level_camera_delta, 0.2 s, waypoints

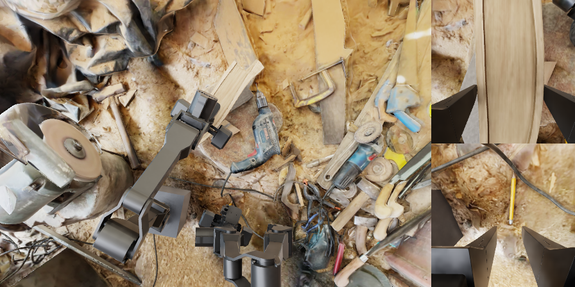R 33 996 -185, -4 100 8, 91 7 -40, 30. L -28 806 168, 20 92 34, 82 4 -56, 75. Camera 903, 0 99 12, 100 0 0

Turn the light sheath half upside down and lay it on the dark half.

R498528490493506496499 L483540517500503497487
